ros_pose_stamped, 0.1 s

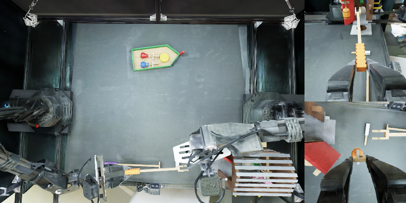R -136 -132 237, -40 -8 -91, -15 99 -2, 20. L -207 94 176, 12 -97 -23, -99 -12 0, 16. Camera -6 -1 870, 7 2 -100, 2 -100 -2
right_pose: {position: {x: -0.1359, y: -0.1317, z: 0.2367}, orientation: {x: 0.070, y: -0.975, z: 0.025, w: 0.208}}
right_gripper: {position: 0.0202}
left_pose: {position: {x: -0.2067, y: 0.0938, z: 0.1763}, orientation: {x: 0.588, y: -0.521, z: 0.464, w: 0.410}}
left_gripper: {position: 0.0158}

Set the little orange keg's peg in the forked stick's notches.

right_pose: {position: {x: -0.1538, y: -0.1302, z: 0.2344}, orientation: {x: 0.069, y: -0.975, z: 0.024, w: 0.209}}
right_gripper: {position: 0.0000}
left_pose: {position: {x: -0.2101, y: 0.1005, z: 0.1712}, orientation: {x: 0.588, y: -0.520, z: 0.472, w: 0.401}}
left_gripper: {position: 0.0000}
